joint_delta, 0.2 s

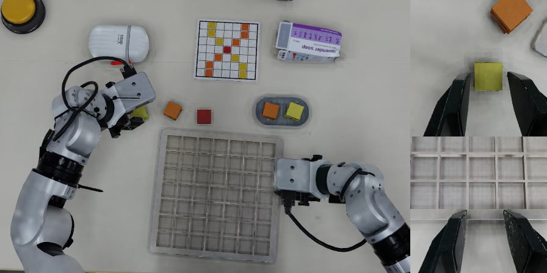R joints -16 -54 23 -20 5 31 63, 215 -114 18, 5 60 -80, 100 -9 0, 35. L joints -54 44 -38 22 -3 39 -66, 343 143 25, 16 -40 -90, -92 -39 1, 34. Camera 141 3 864, 18 2 -98, -1 -100 -2

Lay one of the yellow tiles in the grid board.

R509501504500497503495499 L500500502500500499500499
